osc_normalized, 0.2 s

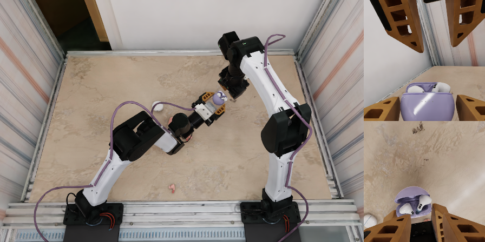R 387 -177 197, 14 0 -99, -79 -61 -11, 27. L 385 -138 142, 64 -74 21, -70 -67 -26, 49. Camera -167 -7 962, 49 0 -87, -1 -100 -1

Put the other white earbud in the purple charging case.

[-0.002, 0.003, -0.003, 0.006, -0.009, 0.000, 0.40, -0.001, -0.001, 0.002, 0.000, 0.000, 0.000, 0.88]
